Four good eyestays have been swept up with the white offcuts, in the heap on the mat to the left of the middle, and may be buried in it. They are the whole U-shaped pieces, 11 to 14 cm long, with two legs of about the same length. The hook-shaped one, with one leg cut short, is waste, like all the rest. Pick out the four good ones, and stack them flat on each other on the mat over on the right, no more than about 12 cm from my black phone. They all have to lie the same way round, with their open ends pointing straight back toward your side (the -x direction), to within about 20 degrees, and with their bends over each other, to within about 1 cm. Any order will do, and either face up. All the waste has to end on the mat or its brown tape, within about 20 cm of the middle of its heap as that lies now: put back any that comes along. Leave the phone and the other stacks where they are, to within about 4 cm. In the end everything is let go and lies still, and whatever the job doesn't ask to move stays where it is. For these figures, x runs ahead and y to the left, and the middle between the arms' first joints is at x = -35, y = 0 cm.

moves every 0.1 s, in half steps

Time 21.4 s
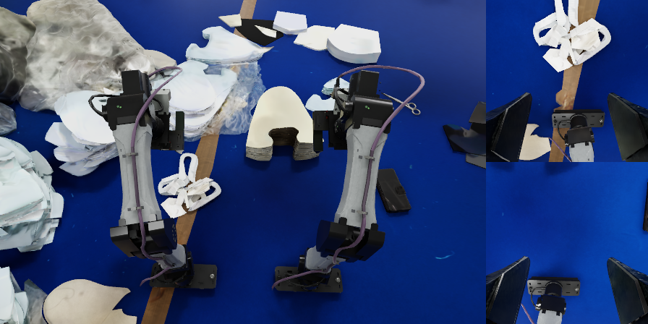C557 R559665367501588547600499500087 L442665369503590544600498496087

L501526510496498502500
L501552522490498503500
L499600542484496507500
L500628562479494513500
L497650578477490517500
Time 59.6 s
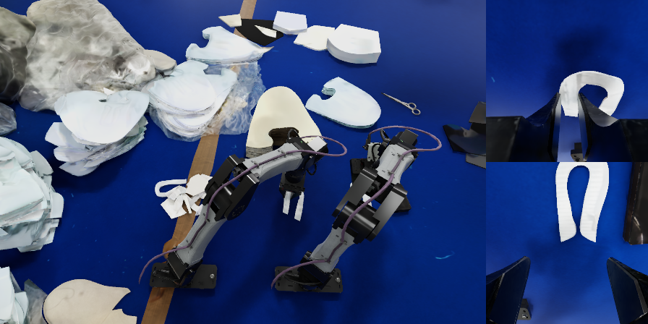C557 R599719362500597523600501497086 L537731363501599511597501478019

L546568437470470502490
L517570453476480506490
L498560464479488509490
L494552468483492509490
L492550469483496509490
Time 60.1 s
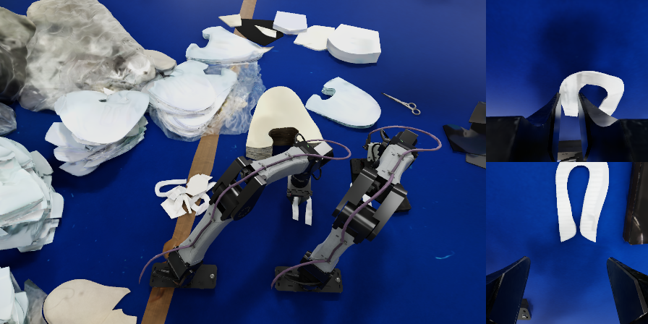C557 R599719362500597523600501497086 L542734360503600506599498487019

L492550471485496509490
L492550471485498509490
L492550471485498509490
L490546473487498509490
L493532480491500507490
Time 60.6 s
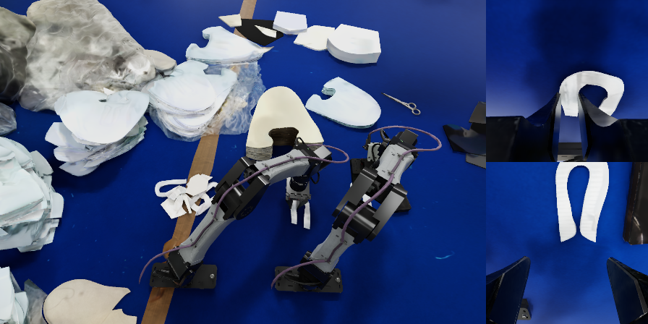C557 R599719362500597523600501497086 L540739358499600501599501489019

L499512488
L504500496
L504498496
L504498496
L504490496500500498514
L504482496500502498513
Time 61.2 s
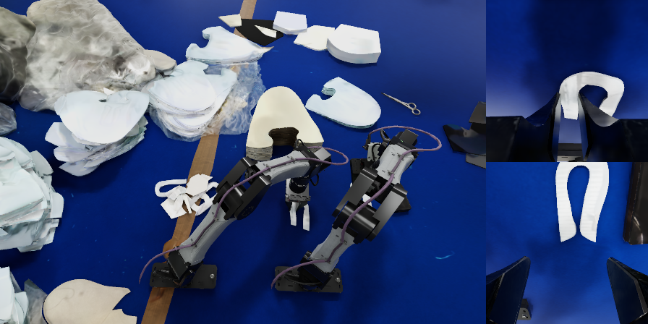C557 R599719362500597523600501497086 L540740357499600500599501489025

L504482496500502500512
L502482500
L496452502
L492422503
R474506496498500500500 L461404511500512500500
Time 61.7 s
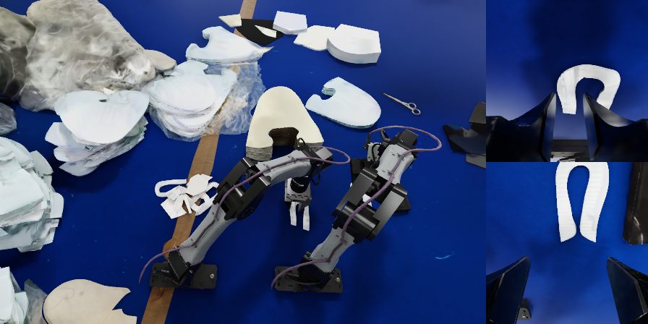C557 R599719362500597523600501497086 L541738357499600499599501489031

R449512491494500500500 L431392518500522500500
R401522480486502501500 L382408524500538500506
R361532473482504501500 L347420536502548498506
R342536468478508501500 L327440539502556498500
R342538464478514501500 L337456545504562494500
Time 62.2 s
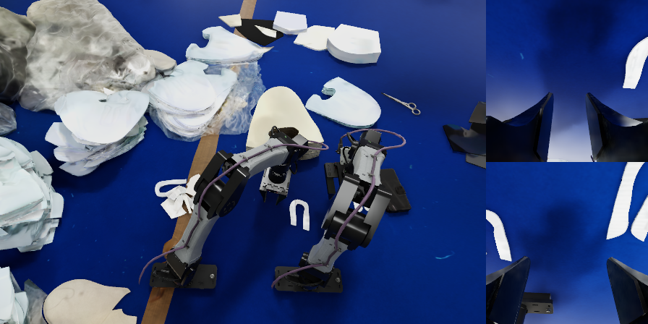C557 R577723359499599513600501502086 L517729360495600494596503471037

R348534464476518498500 L348466550507568490500
R350532460476520498500 L354468553509570489500
R376532464480520497500 L356468557511570487500
R400534463482520497500 L354466557513572487500
R446526468486520497500 L352468556513572489500
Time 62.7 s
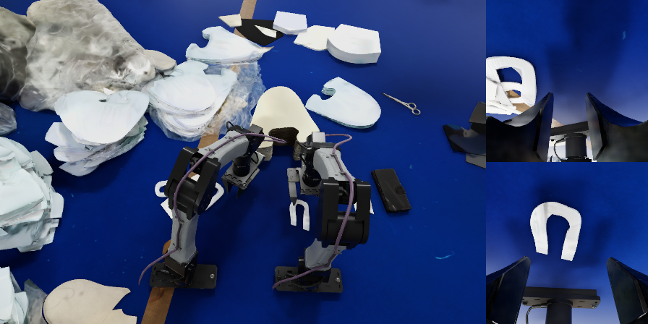C557 R550728356498600503600502501086 L486729367497600492581498442037

R477520476490518497500 L350470556513574491500
R497516480492514497500 L350472554513574491500
R499516480492510497500 L348474554512574493500
R499516478492506497500 L348472552512576493500
R501516478492504497500 L348472552512576495500
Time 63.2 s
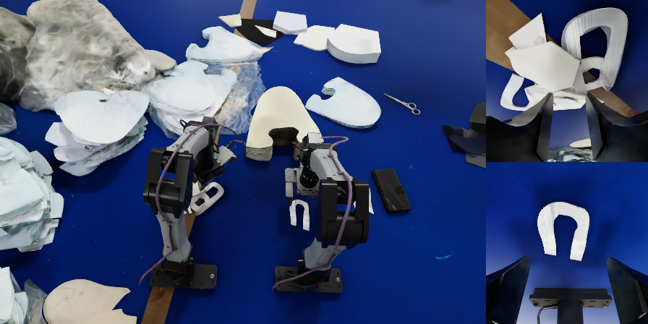C557 R548729355499600502600501494086 L455729375499600492557494418037

R501514482492502497500 L348472550512576495500
R501508490 L348472550512576497500
R500504496 L372482550512568497500
R498504496 L397494549512560499500
R498504496 L441498540508546501500
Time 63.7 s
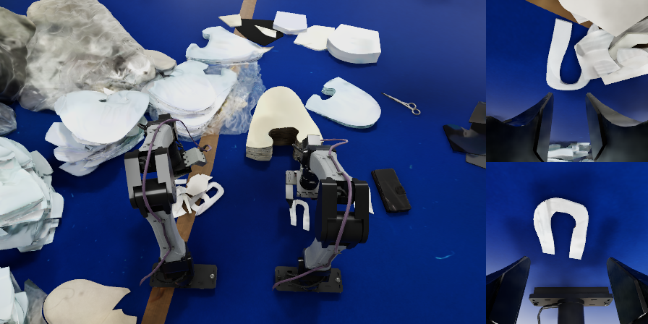C557 R548730354500600501600500493086 L429729380501600494529494404037

R498504496 L472498530506532500500
R498504498 L488488527508522501500
L490480525510514503500
L490480523510510503500
L490480523510506503500
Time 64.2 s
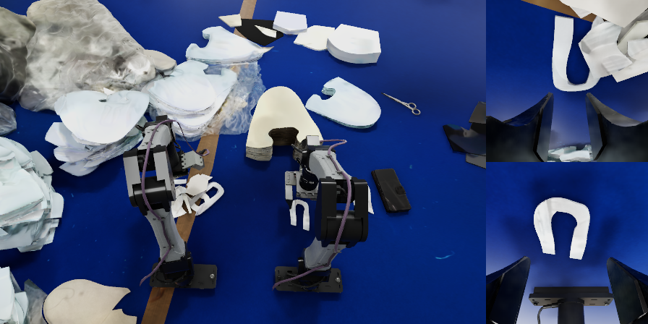C557 R548730353500600499600500494086 L428730382501600494519494402037

L491482519508504503500
L493486514506502500500
L498490506
L498494500
L498496498
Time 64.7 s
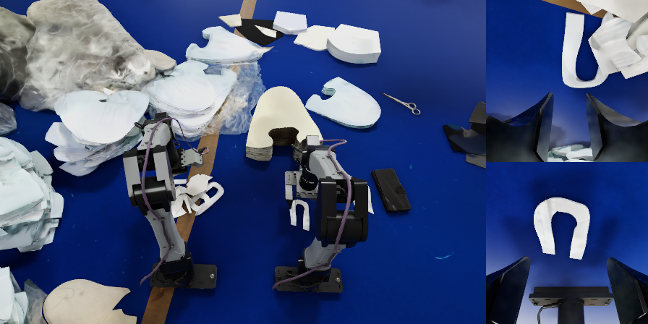C557 R548730353500600499600500494086 L427729384501600497517497401037

L498496498
L498496498
L498496498
L498496498
L500496498
L500496498
L502496500
L502496500
L502496500
L502496500
L500496500
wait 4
R494502504500502500500 L504512500502500502500
R488508507 L506524502506502502500
R485518509502504500500 L506536502506502502500
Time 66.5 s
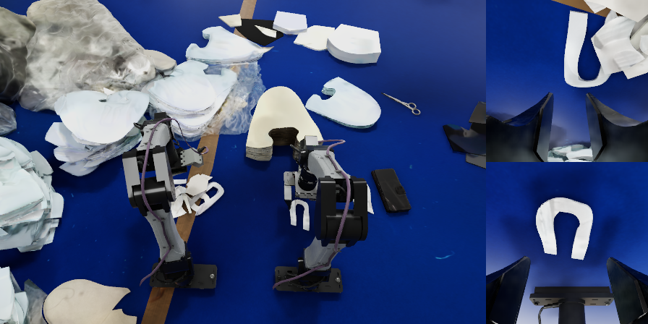C557 R547731353500600499600500494086 L427729384500600499517499401037

R487526513 L504546498
R491532511504506500500 L502550500
R496536506 L502554500
R498538502 L502560500
R500538504 L502564496
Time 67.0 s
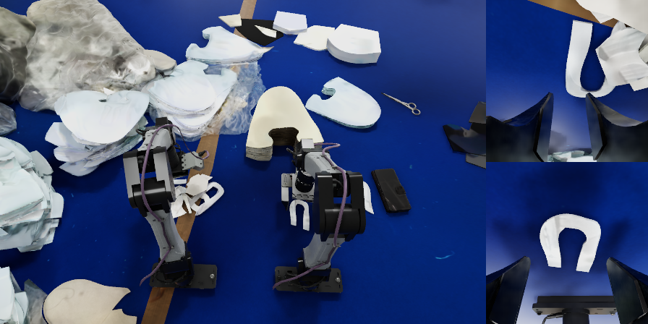C557 R546736354500600499600500493086 L427734385500600503517503401037

R500538504 L504558494
R500538504 L505552492492500499500
R500528504 L505548490492500499500
R500516504 L505546488490500499500
R500508504 L505544486490500499500
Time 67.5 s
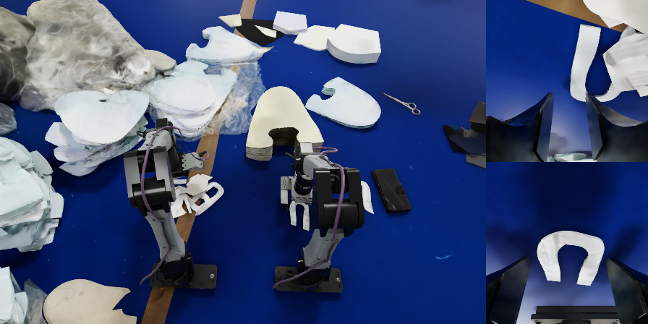C557 R546741355500600499600500493086 L427735386499600505517505402037

R500506502 L505544484488500499500
R500506502 L505538484490500499500
R500506502 L505524490494500500500
R500506502 L502506498
R500506500
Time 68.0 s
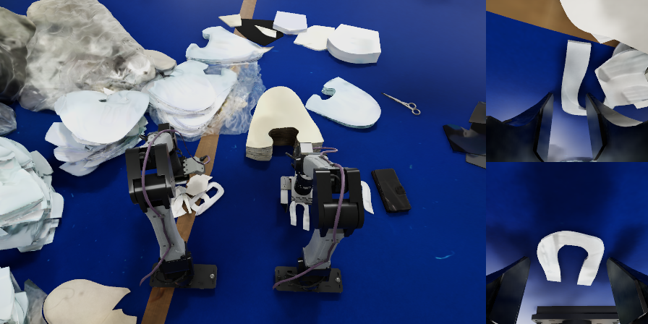C557 R546741355500600499600500492086 L427741384500600500517500401037

R500506498
R500506498500502500460 L502500502500500502463
R500506498500502500460 L500500502500500502463
R500506498500500500473 L498500500500500502480
R500506498500500500481 L496502498500500500483
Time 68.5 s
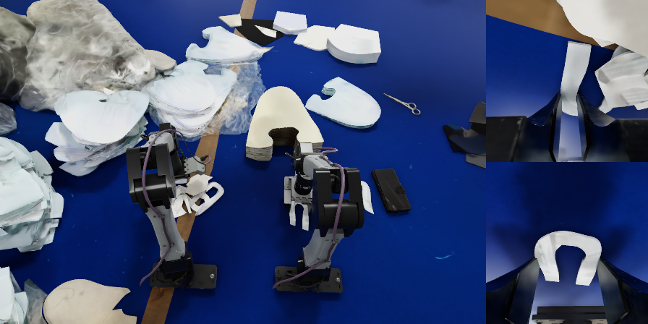C557 R546741355500600499600500492065 L428741384500600501517501401018

R500506498500500500481 L496500498500500500483
R500506498500500500481 L496500498500500500483
R500490498 L494486500513500509490
R500474498 L494474500527500518490
R500458498 L494462500540500525490
R500440500 L492450505546500529490
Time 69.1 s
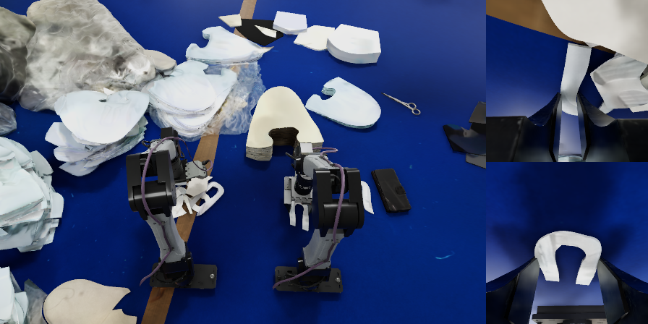C557 R546741354500600499600500492065 L428740382494599510515511402017

R500442502 L489442517554498530490
R500450504 L486436527558498532490
R500464498 L488432531562498532490
R500472496 L488430531564498532490
R500472498 L488430533566496532490
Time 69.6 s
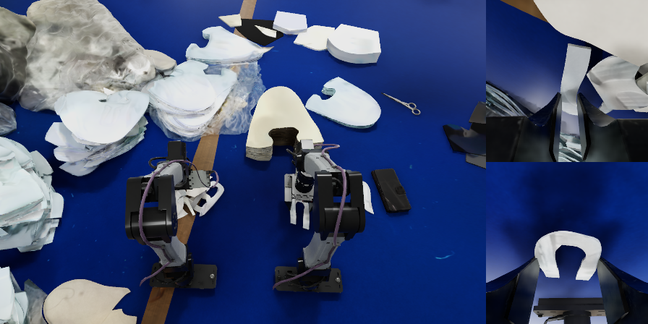C557 R546736355500600499600500492065 L429735379479591536509538408017

R500476502 L486428533568496532490
R500482502 L477432549556494528490
R500492500 L470434562545494521490
L463438576535494514490
L461448578525498510490
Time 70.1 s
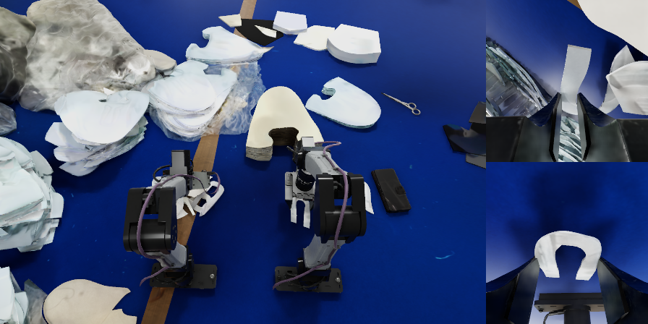C557 R546734355500600499600500492065 L427731383469579552505556418017

L458442583519498509490
L458430589520500507490
L473434572520502505490
L483450547514504505490
L492468528510504503490
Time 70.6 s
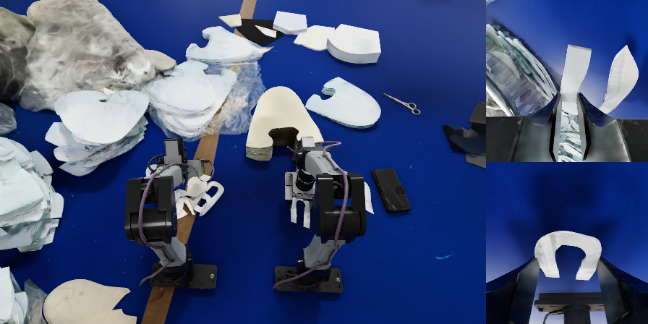C557 R546734355500600499600500492065 L422726392466576556505561421017

L494472524508504503490
L494472524510504503490
L494472524510504503490
L495474522510502503490
L497476520508502501490
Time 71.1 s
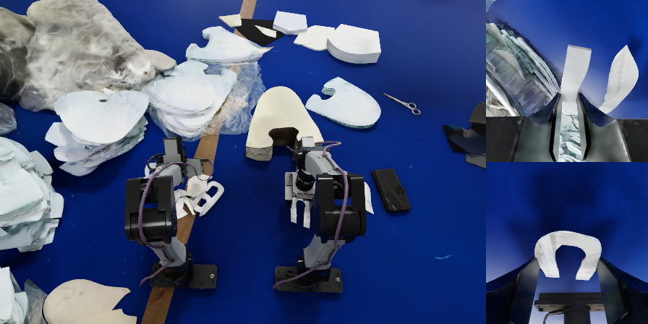C557 R546734355500600499600500492065 L421724393466575557504561421017

L499482514508500501490
L499488510
L500494504
L500494502
L500496502
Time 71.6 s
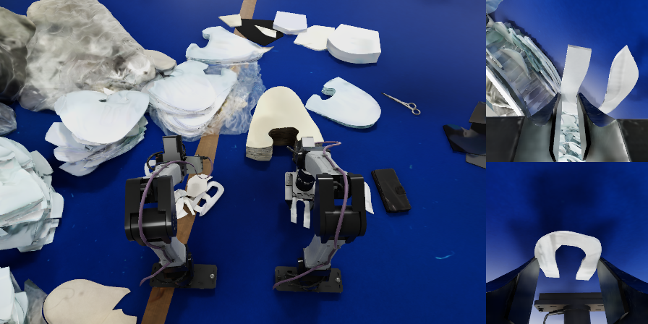C557 R546734355500600499600500492065 L421723395466574559503563423017

hold
hold
hold
hold
R523486510 L529496490494504500490
R547470515 L555492482488508501490
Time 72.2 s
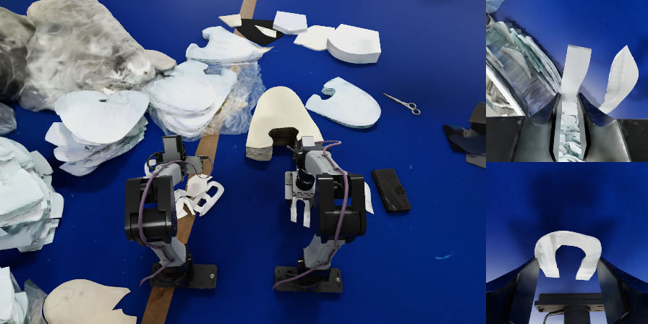C557 R547733356500600501600500491065 L422723395467573559502563423017

R590472528500496500490 L605496463476516502490
R625486524494494502490 L638500443466520506490
R641502519488488501490 L649506428457520507490
R641516515484484503490 L644514415453518509490
R637516517484480503490 L634520407449516511490
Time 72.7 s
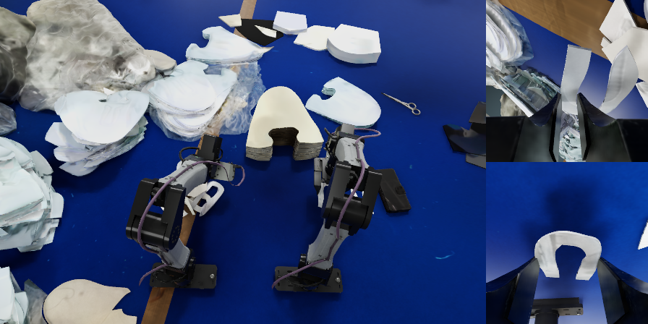C557 R573728367502600506599498488065 L455721391480582554484552416017

R635512519486478505490 L629526402449516513490
R635518521486480505490 L627536400447516515490
R633526517486480507490 L621544398445518516490
R608542507486482507490 L621536398445520516490
R580552497483484509490 L621528400447522515490
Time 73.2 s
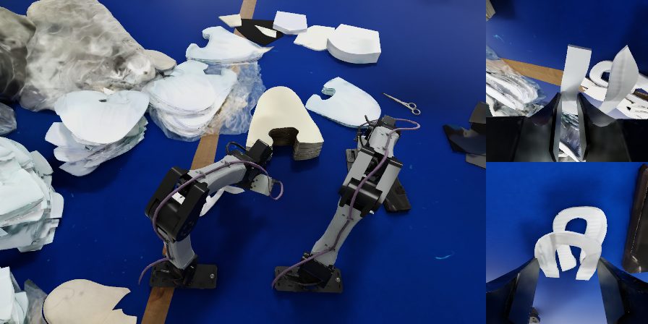C557 R601730376504600506600496492065 L489723381490591539466534412017

R537560484483486509490 L623526400447524513490
R511564481485488509490 L621532398447526513490
R497550478487492509490 L617544397447528513490
R495542480490494507490 L615554397449530515490
R495538480490496507490 L615558399449530513490
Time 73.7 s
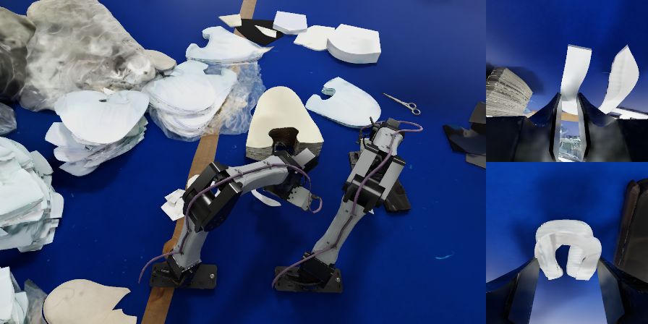C557 R605734377503600504600497497065 L523726370500598522447519417017

R495538480490496507490 L617560399451532513490
R495538478490496507490 L590558410457528513490
R495538480490496507490 L559558420461524515490
R495532480492498505490 L510560437469516520490
R497520486494500504490 L479560453477508521490
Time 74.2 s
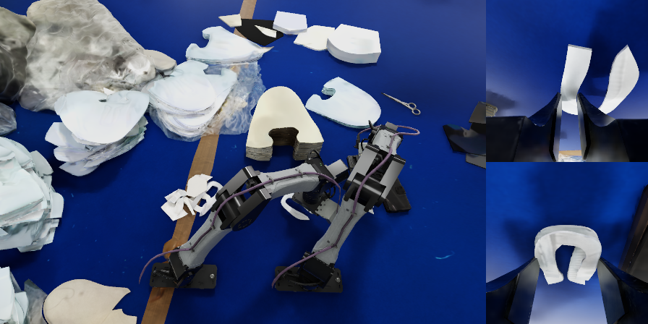C557 R604738374500600499600500498065 L546734361508599507436511424017

R501506492 L460550461480506523490
L460540465485504521490
L458538467484504523490
L458538467484504523490
L458538467484504523490
L458538467484504523490
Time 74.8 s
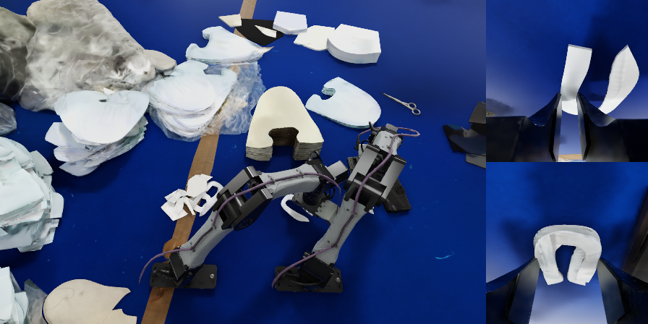C557 R604739374500600499600500498064 L546736360507600505435508425017

L460534469487504521490
L464522474489502517490
L473510480493502512490
L487500487495502508490
L494498494
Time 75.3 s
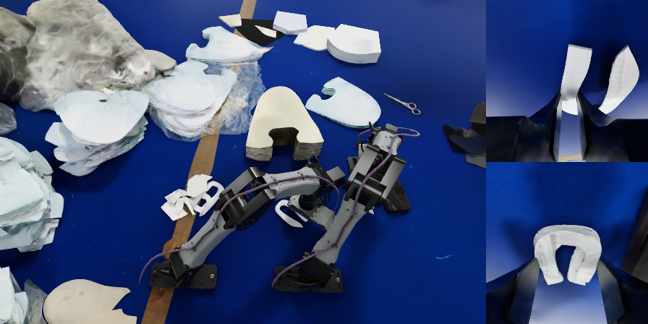C557 R604739374500600499600500498064 L541739357498600499434498425017

hold
L502498502
L506496504
L506496504
L506496504
L506496504
L506498504
L506496504
L506498504
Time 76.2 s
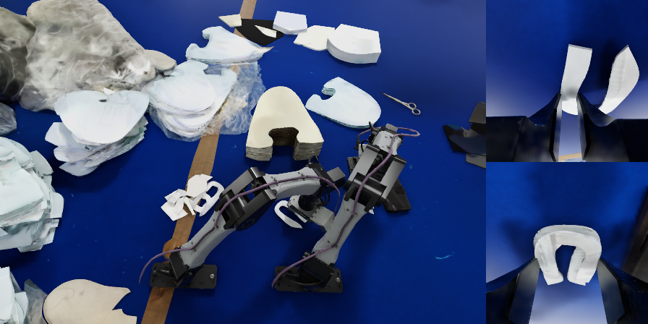C557 R604739374500600499600500498064 L541739356497600499433497425017

L504498504
hold
hold
hold
R500500502502500500514 L500500500502498500514
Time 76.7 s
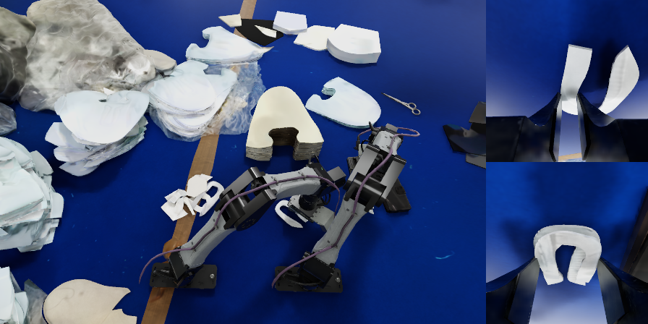C557 R604739374500600499600500498065 L541739356498600499433498425018

R500500502502500500513 L500502500502498498513
R500500502500500500511 L500502500502498498511
hold
R496470500500498500500 L496472502502496500500
R492440497 L492442503502494500500
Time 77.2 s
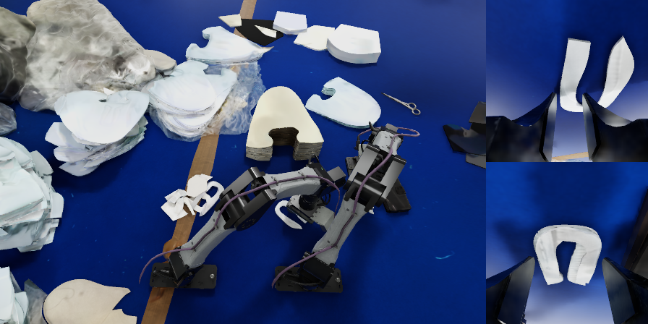C557 R604739374500600499600500498076 L541739356498600499433498425029

R467428490500488500500 L459422509502472500500
R441422482502480500500 L429408515504450500500
R402432468502466500511 L378420524504418500514
R368448459502454500511 L340434532506394502514
R355466456500448500507 L319454534508378503509
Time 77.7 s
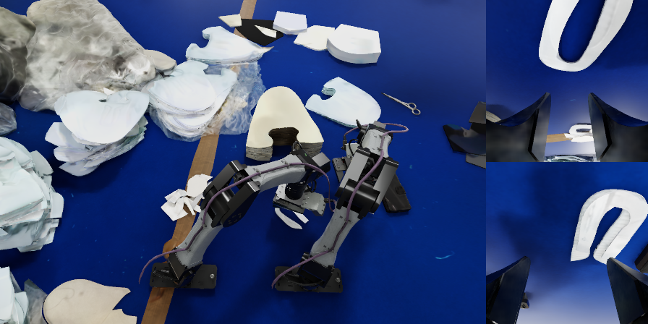C557 R589731368499600497599502513086 L524730360496600497466496406043

R360478463504448498500 L325470535512372501500
R370482471508450497500 L337476535516372499500
R374482472510450497500 L349476542522372497500
R373482474512450499500 L353476547524374498500
R372484470510452499500 L349478546526374498500
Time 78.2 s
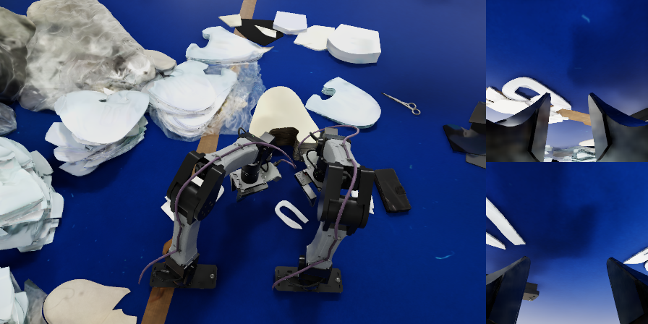C557 R562729360500600496589502546086 L489729366494600495545498411043

R370486467510452499500 L373494540524394500500
R368488465508454501500 L398506533524412500500
R392500471508466501500 L446506525520446499500
R413510474508476501500 L481498519518472499500
R451508485506490500500 L499486520518486499500
